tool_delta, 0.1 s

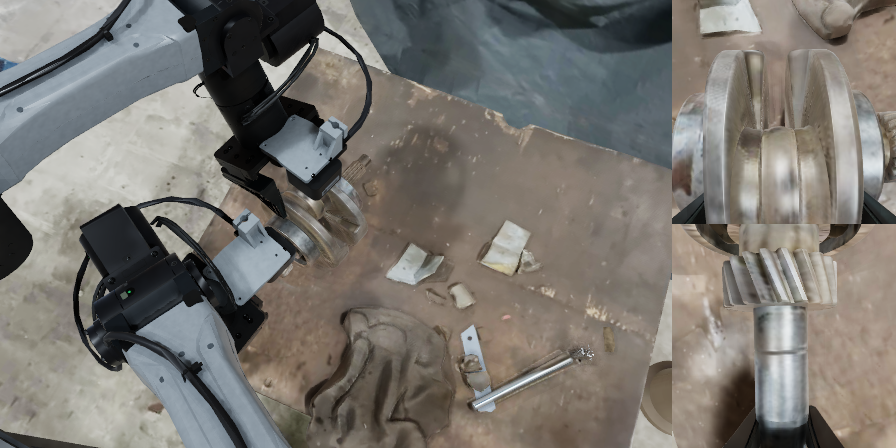R -111 644 195, 17 91 37, 77 11 -63, 21. L -45 595 312, 34 89 -30, -64 -2 -77, 59. Camera 704, 0 91 41, 100 0 0

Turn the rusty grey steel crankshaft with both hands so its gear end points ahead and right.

R496511496506498489494 L506510490506502489459
